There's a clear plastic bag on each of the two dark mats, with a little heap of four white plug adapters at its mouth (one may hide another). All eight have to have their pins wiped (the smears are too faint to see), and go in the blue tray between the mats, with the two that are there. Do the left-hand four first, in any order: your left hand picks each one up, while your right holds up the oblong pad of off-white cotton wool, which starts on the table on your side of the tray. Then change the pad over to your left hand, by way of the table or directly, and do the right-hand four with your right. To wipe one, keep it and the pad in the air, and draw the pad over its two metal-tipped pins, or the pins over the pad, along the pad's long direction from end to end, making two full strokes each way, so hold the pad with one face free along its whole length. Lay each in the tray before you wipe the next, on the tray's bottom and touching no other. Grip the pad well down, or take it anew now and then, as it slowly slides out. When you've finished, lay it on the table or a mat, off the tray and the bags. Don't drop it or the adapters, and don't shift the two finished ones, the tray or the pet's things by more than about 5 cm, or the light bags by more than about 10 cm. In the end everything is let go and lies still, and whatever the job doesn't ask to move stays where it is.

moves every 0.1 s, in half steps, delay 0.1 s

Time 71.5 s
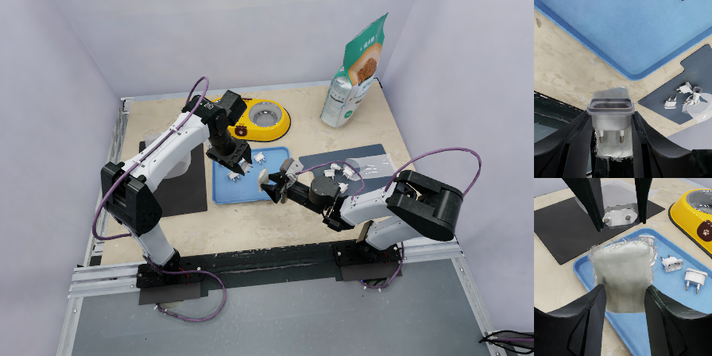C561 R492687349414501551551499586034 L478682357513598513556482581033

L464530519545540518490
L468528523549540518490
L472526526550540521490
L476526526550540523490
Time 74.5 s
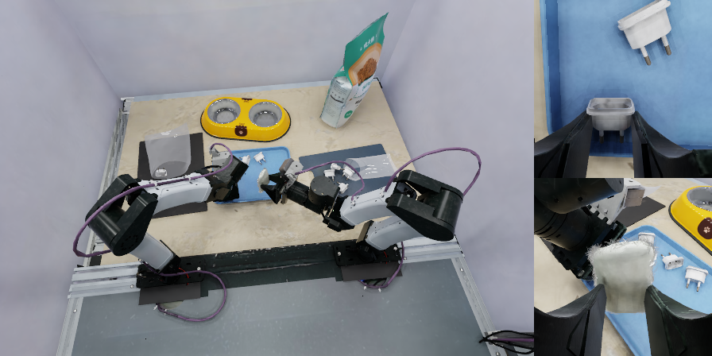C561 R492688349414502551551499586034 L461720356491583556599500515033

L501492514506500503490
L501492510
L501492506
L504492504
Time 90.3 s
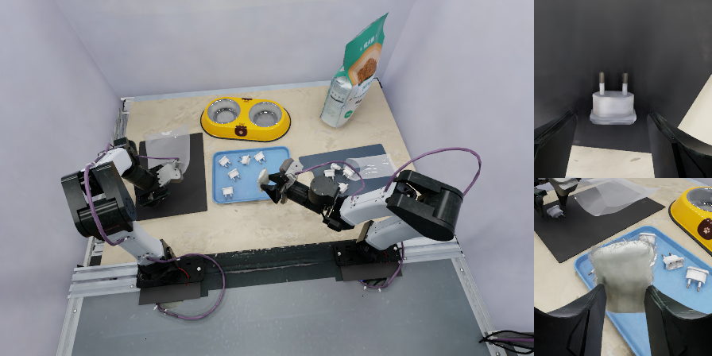C561 R492688349414502551551499586034 L397720351520598508534501406064

L500504498
hold
hold
L500502498500500500460
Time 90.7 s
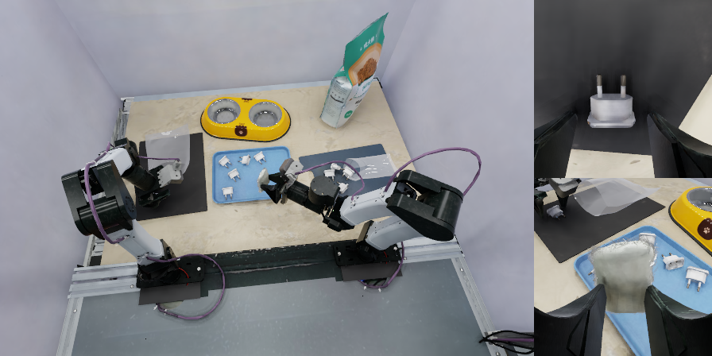C561 R492688349414502551551499586034 L397721351520598507533500406064

L500502498500500500460
L500502498500500500460
L500502498500500500463
L500502498500500500463
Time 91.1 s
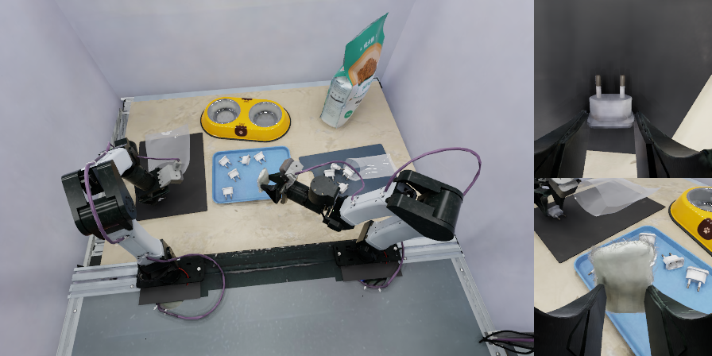C561 R492688349414502551551499586034 L397721351520598507533500406038

L500502498500500500463
L498474504510500505490
L497446508521500510490
L495426512531500513490
L495414512535500515490
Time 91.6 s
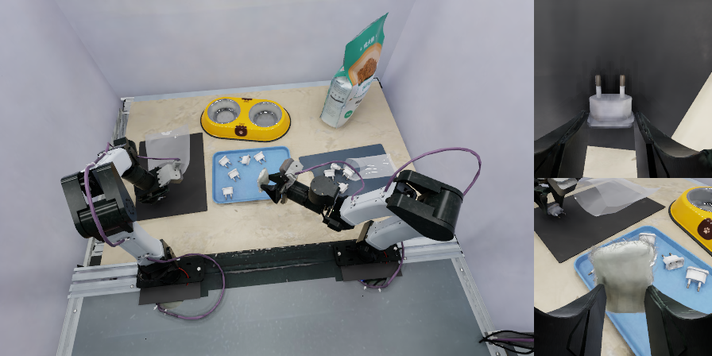C561 R492688349414502551551499586034 L397718352519598511533504406038

L525420508503512494490
L554432501466524475490
L602438501459538464490
L641440493469546461490
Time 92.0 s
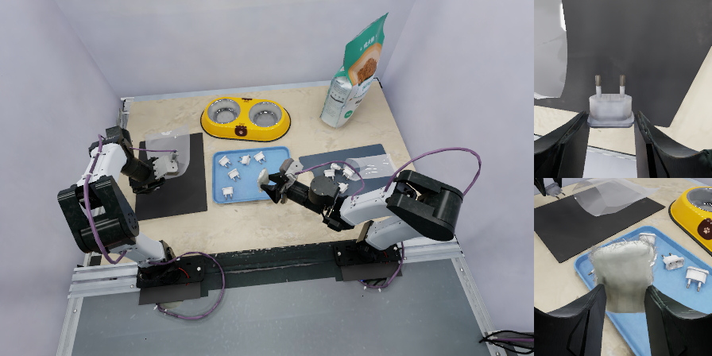C561 R492688349414502551551499586034 L399705357520597514527509404038

L670438467479548460490
L673430469488546459490
L666420483496544457490
L663418491502542458490
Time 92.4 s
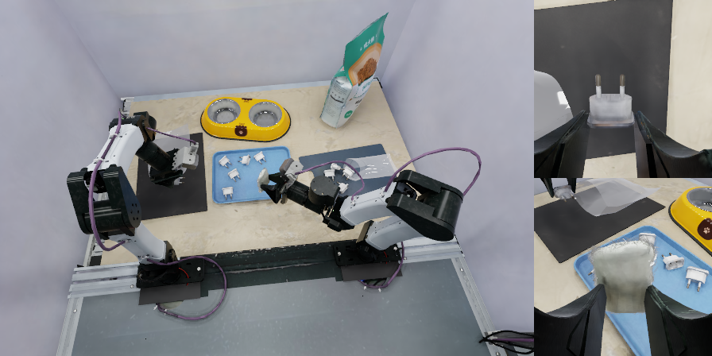C561 R492688349414502551551499586034 L422698357538593497501496400038

L663420491504540456490
L663424491504538454490
L663426495504538452490
L663428497504536452490
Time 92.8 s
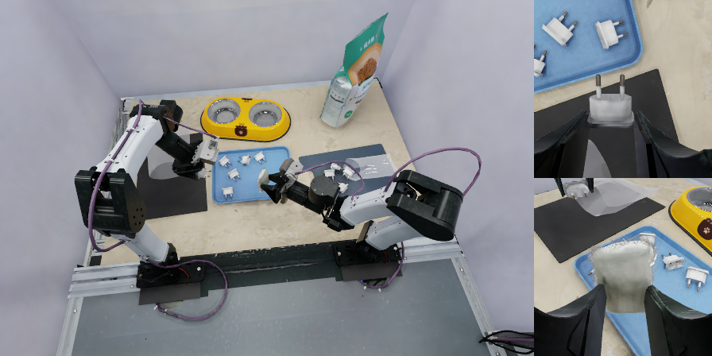C561 R492688349414502551551499586034 L447688357553584490478502403038

L663428499506536452490
L663428497506534452490
L650442487506534460490
L636458480503532468490
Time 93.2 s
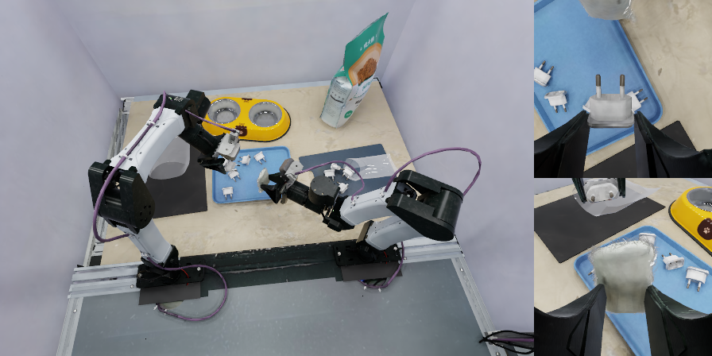C561 R492688349414502551551499586034 L470679357565573481460512409038

L596474483502522478490
L561480489499512484490
L530482501501504488490
L520480506501500490490
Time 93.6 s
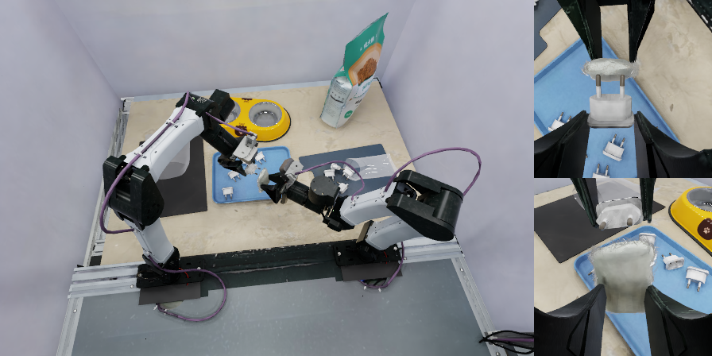C561 R492688349414501551551499586034 L484678354568568472449516416038

L513482507501498492490
L513484507501498492490
L511484507501498492490
L511484507501498492490
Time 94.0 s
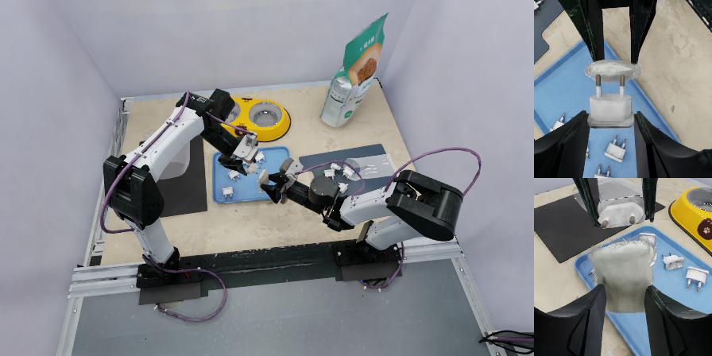C561 R492688349414501551551499586034 L484677354568567472449517416038

L510486505501498494490
L508492505
L504496502
hold
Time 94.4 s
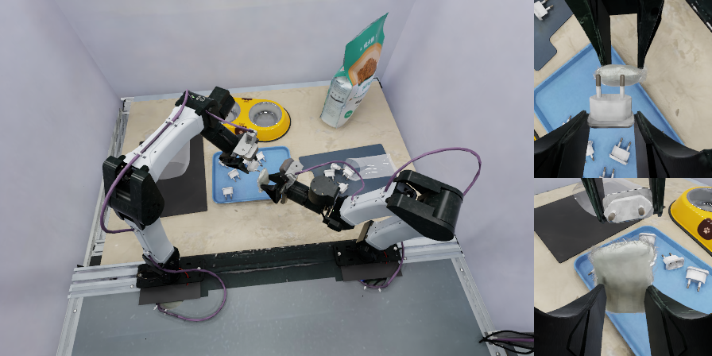C561 R492688349414501551551499586034 L486675355570565472450519416038

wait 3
L496504500
L492504499
L492504499
L492504497
L494504495
L494504495
L494504495
L494504495
L494504495
L494506495
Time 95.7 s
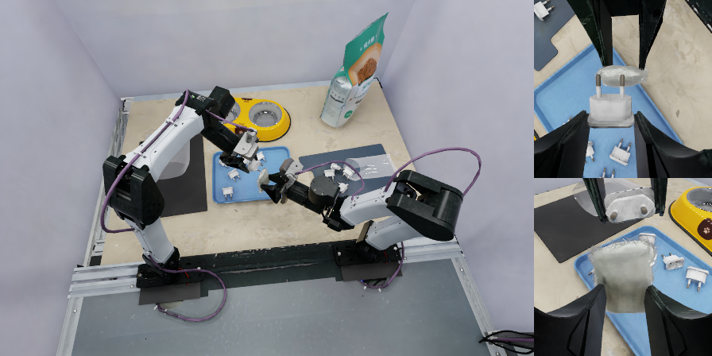C561 R492688349414501551551499586034 L486675355571565473450519415038

L494504495
L496504498
hold
hold
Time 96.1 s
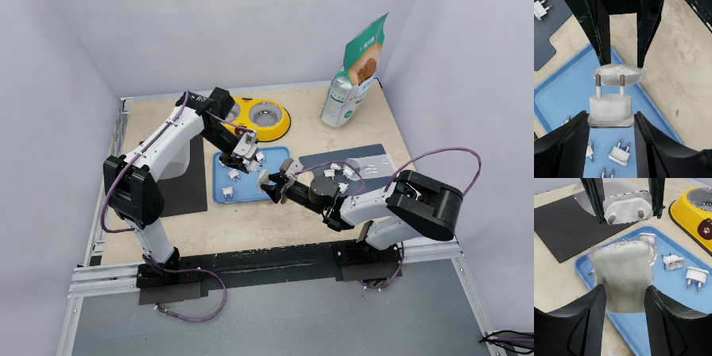C561 R492688349414501551551499586034 L486676355571565472450518416038

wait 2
L496498500
L494498501
L494498501
L496498500
hold
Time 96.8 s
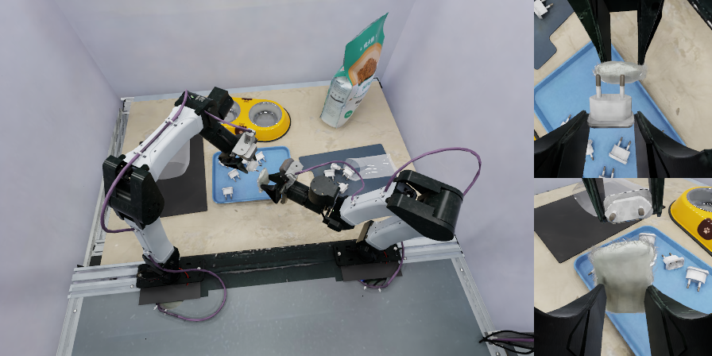C561 R492688349414501551551499586034 L485676355571565473450519416038

hold
hold
hold
hold
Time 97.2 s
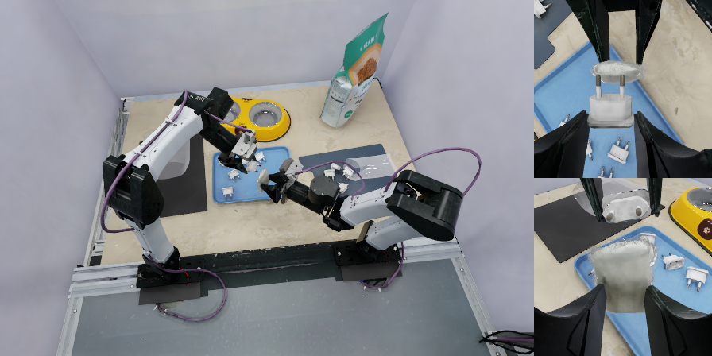C561 R492688349414501551551499586034 L485676355570565472450518415038

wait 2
L502496502
L502514502496500502490
L502530500492500503490
L500560500481500508490
L500588498473500514490
L498600496469500515490
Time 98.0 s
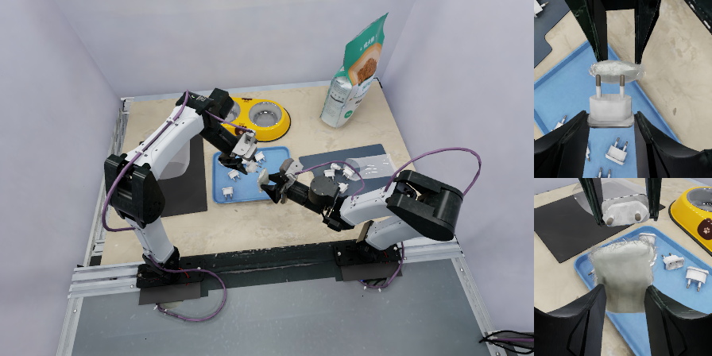C561 R492688349414501551551499586034 L485678355569565470449515415038

L497606494466500517490
L495606493467500515490
L495598491469500515490
L493588489473500514490
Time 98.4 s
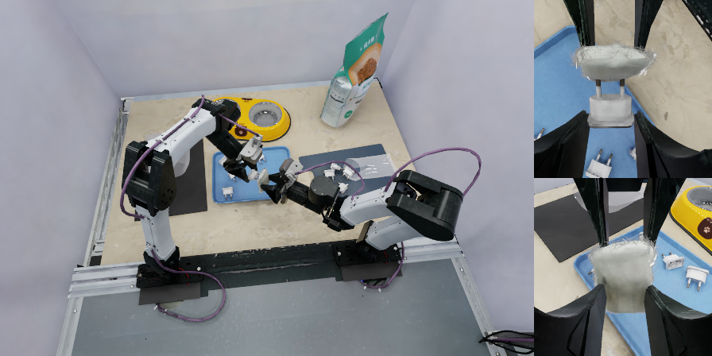C561 R492688349414502551551499586034 L485690355565565461449500414038

L493574489477500512490
L495536491488500505490
L495508493498500502490
L496464496510500495490
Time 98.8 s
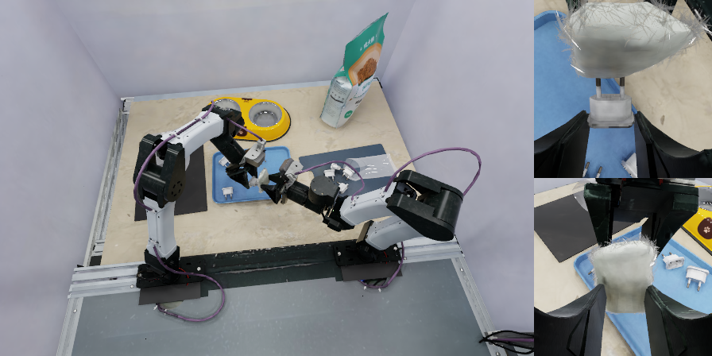C561 R492688349414502551551499586034 L484700354562564454449488415038

L498432496521500490490
L498402498531500485490
L500384498538500483490
L500406496531500485490
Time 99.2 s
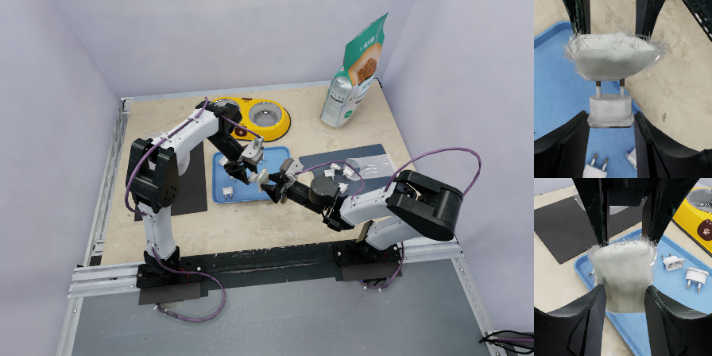C561 R492687349414501551551499586034 L485694355564565459449496414038

R502506498 L500432498523500490490
R502508498 L500478502508500497490
R502508498 L502510502498500502490
R502508498 L500546502485500507490
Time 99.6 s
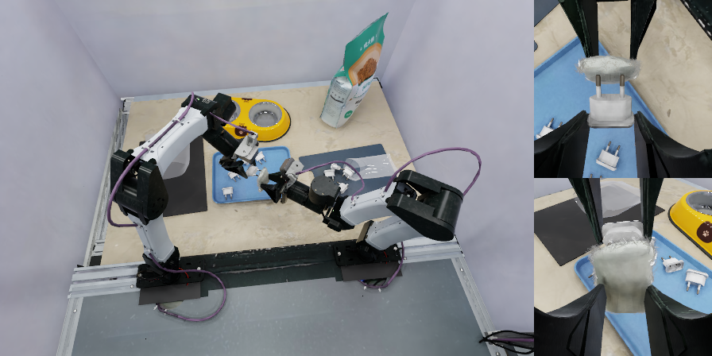C561 R492687349414500551551499586034 L484682354568565467449510415038

R502508498 L500574500477500512490
R502506498 L500576500475500512490
L498586496473500514490
L495588493473500514490
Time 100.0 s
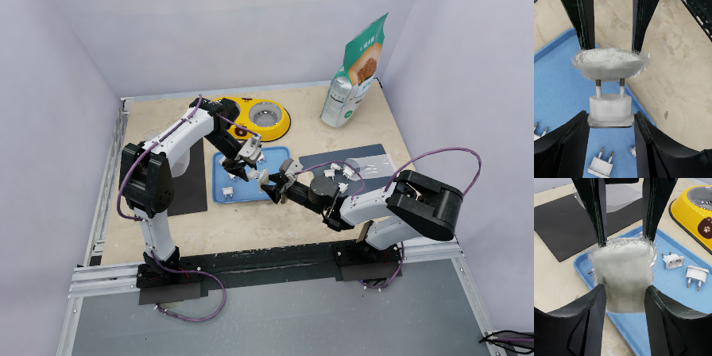C561 R492688349414502551551499586034 L485689355566565462449501414038

L495574491477500512490
L495570491477500510490
L495560491481500508490
L495528491491500505490
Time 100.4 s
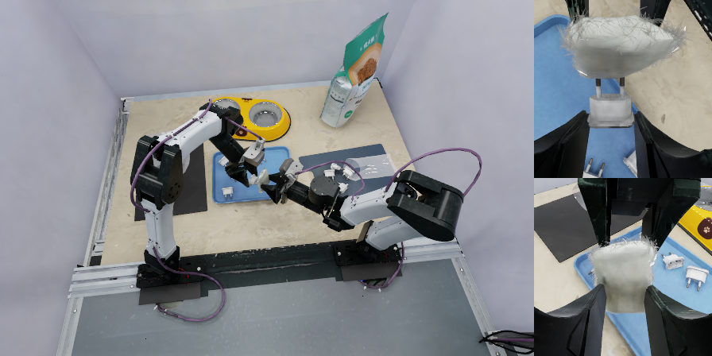C561 R492688349414502551551499586034 L485699355563564455449490415038

L497500494500500500490
L498452496515500493490
L498414496527500486490
L500378498538500481490
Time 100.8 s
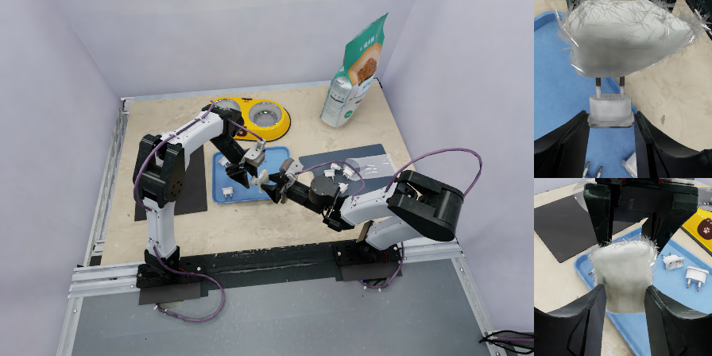C561 R492687349414501551551499586034 L485699355563564455449490415038

L500362498544500480490
R500506500 L500388498536500483490
R500510500 L502418500527500486490
R500512500 L502454502515500493490
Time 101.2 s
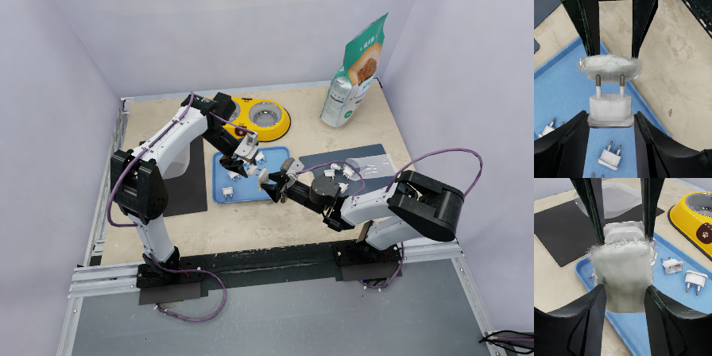C561 R492686349414499551551499586034 L484680355569565469449513415038

R500512500 L502478500508500497490
R500512500 L504490502
R500510500 L502492502
R500510500 L502492502
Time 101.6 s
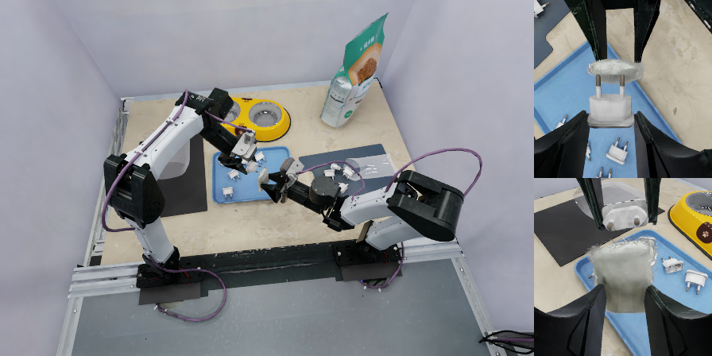C561 R492687349414500551551499586034 L485677355570565471449517415038

R502506500 L500492502
L502492502
L500492502
L502494502
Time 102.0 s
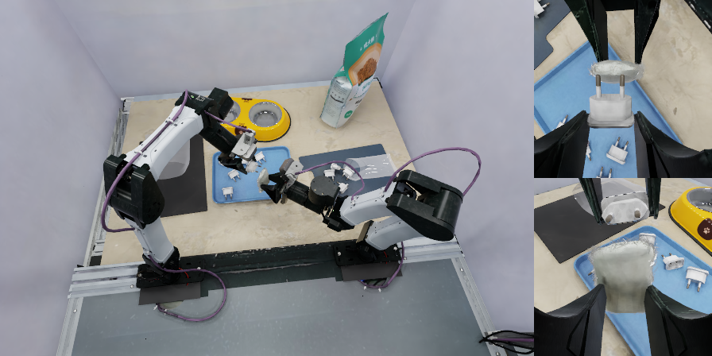C561 R492688349414501551551499586034 L484676355570565472449518416038

L500498504
L502500504
L502502504
hold
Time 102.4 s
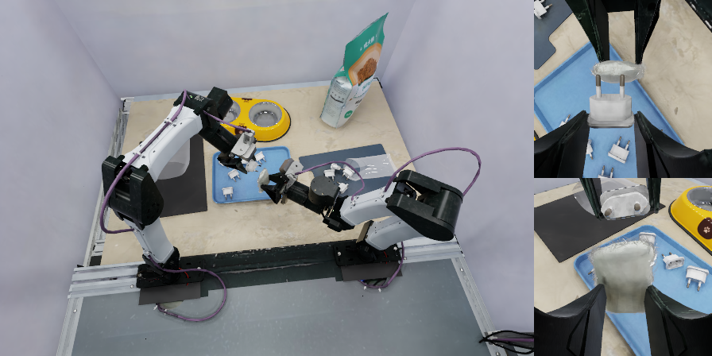C561 R492688349414502551551499586034 L485676355571565472450519416038

hold
hold
hold
hold
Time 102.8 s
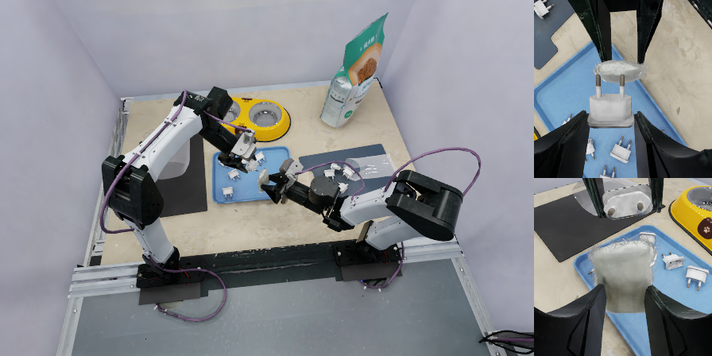C561 R492688349414502551551499586034 L485676355571565473450520416038

R537506467495500484490 L459518532492482517490
R574516434493500465490 L420534565485464533490
R558542415486494430490 L414566585477436552490
R519580417481492400490 L424604588468414567490
R488638437470488363490 L462630563466398569490
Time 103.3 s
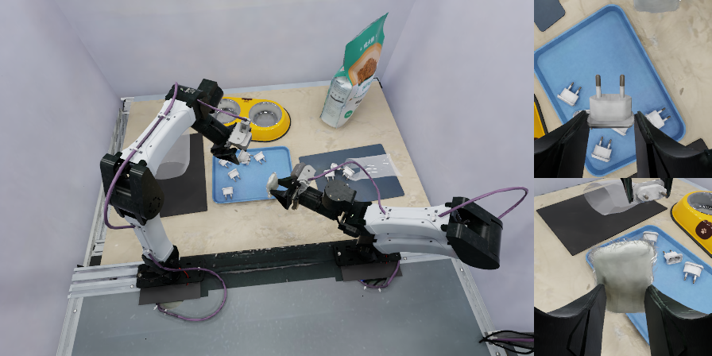C561 R498682340413507548548496588034 L476677364567573484465512407038

R491652445470486347490 L493634554472386568490
R512624453471478355490 L524634540481374560490
R524590452472472365490 L545630540491366555490
R526566452467462375490 L545636534496380548490
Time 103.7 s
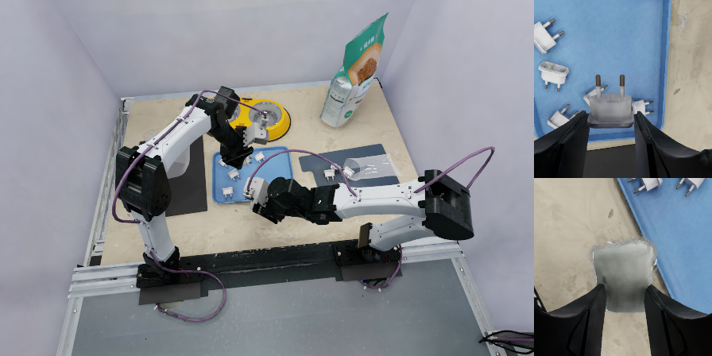C561 R491701332435568533531484594034 L476693369545589500512494401038

R527560444459454378490 L540640530498398542490
R539576449457460394490 L514622525497428532490
R548588456462470408490 L496600520498454526490
R555576465474480433490 L489572515498474518490
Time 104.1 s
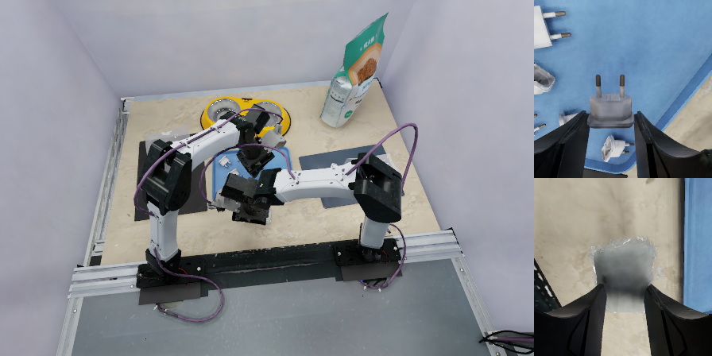C561 R488712328476596511507490599034 L484710371525596511553496415038

R543548474482488456490 L489556509499486514490
R522516482490492477490 L491550505497494512490
R505500490493494487490 L492546503497498512490
R501498492495496491490 L492538503497498510490
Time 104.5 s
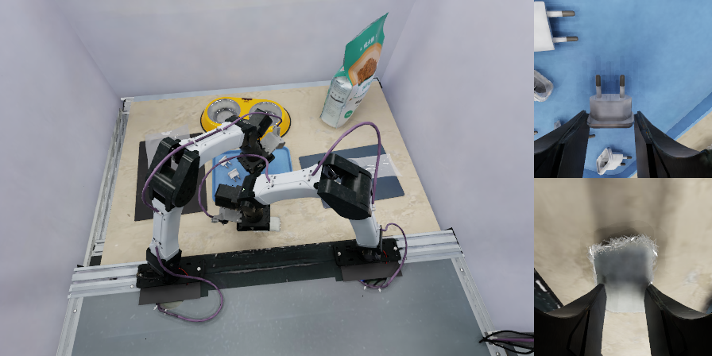C561 R494722325498600502501498600034 L483716372520597511560497420038

R501498492497496492490 L494530503499500508490
R503496490497496494490 L495524506501500508490
R501496490497496494490 L495522506501500508490
R503496492497496494490 L495522506501500506490
R503496492497496494490 L495522506501500506490
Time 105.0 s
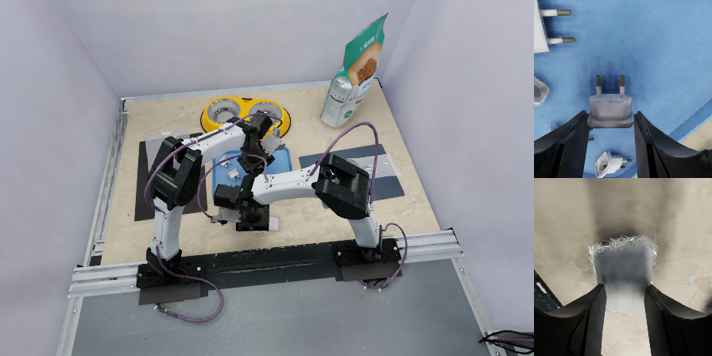C561 R494722325498600501500499600034 L483717372519598510560497420038

R503496494498496496490 L495520506501500506490
R503496494 L496514504
R502496496 L498506502
R500498496
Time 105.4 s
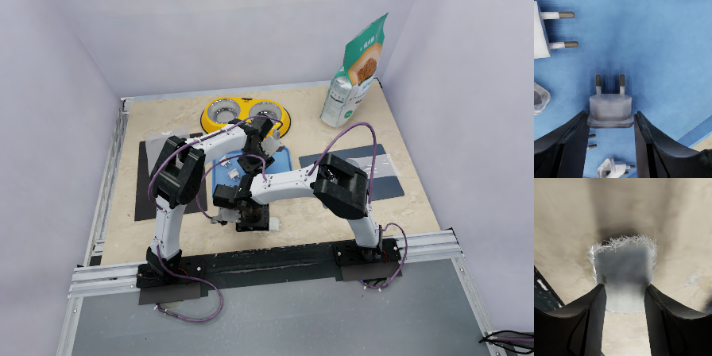C561 R494722324501600500499500600034 L482720373516598511560499420038

hold
hold
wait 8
R498500502500502500533 L500498498500500500518
R498498500500502500533 L500498498500500500518
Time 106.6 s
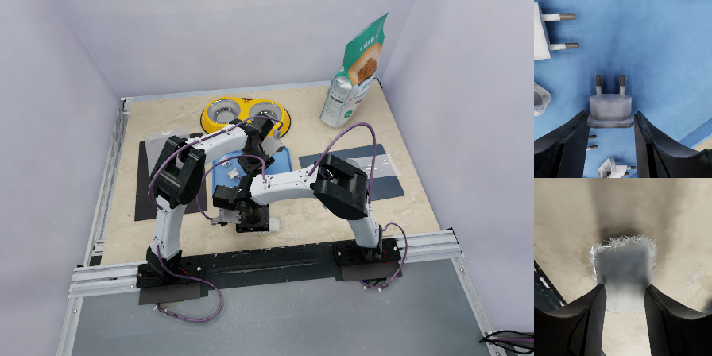C561 R494722324501600500498500600034 L482720373516598511560499420038

R498498500500502500530 L500498498500500500517
hold
hold
hold
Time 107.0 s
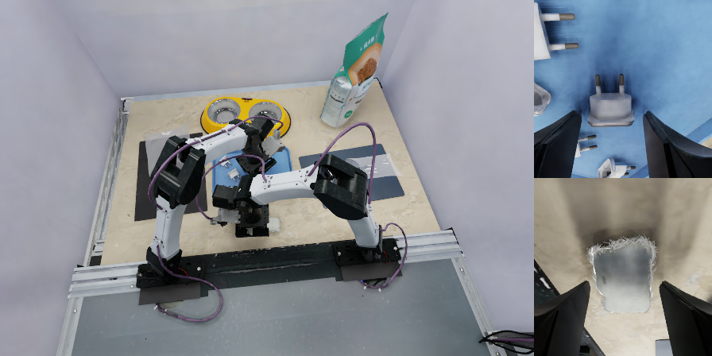C561 R494721324501600500498500600066 L482720373516598511560499420055

hold
R500476500501500508500
R500452500505500514500
R500432500506500521500
R502418500506500527500
R547416514507516513500
R594426529504532496500
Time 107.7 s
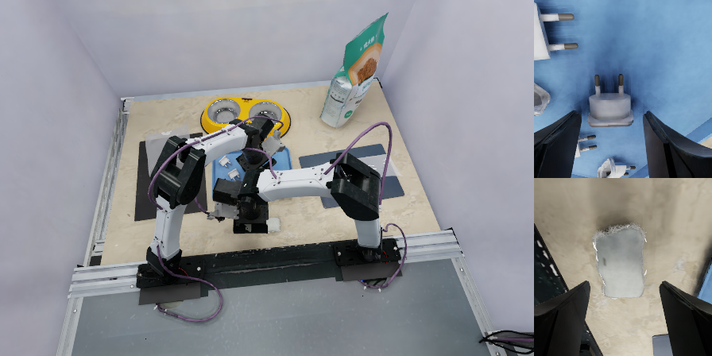C561 R491712325489599503499497600066 L482720373516598511560499420055

R639440545504546498500
R665448559507556507500
R673450568510556519500
R656446572514554527500
